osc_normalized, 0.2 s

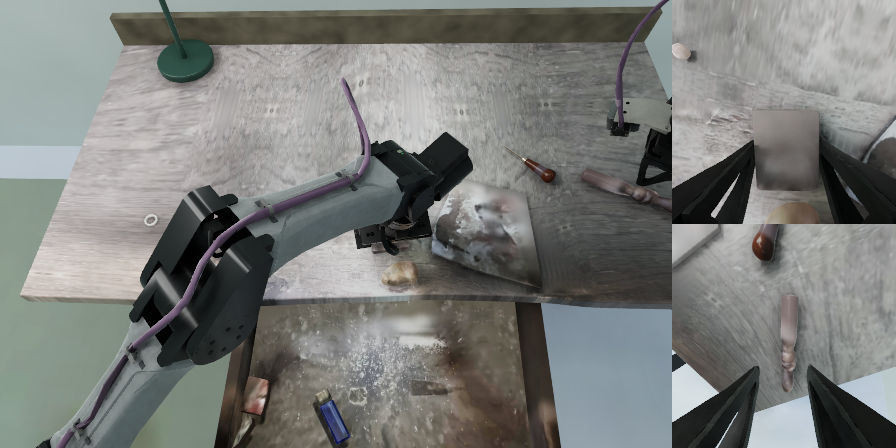R 473 -398 83, 3 8 -100, 90 -44 0, 47. L 396 -2 14, 34 7 -94, 21 -98 0, 61. Camera 19 29 672, 50 7 -86, 5 -100 -5

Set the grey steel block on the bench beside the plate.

[0.000, 0.000, 0.000, 0.000, 0.000, 0.000, -0.07, 0.004, -0.009, 0.055, -0.016, -0.022, 0.003, -0.81]
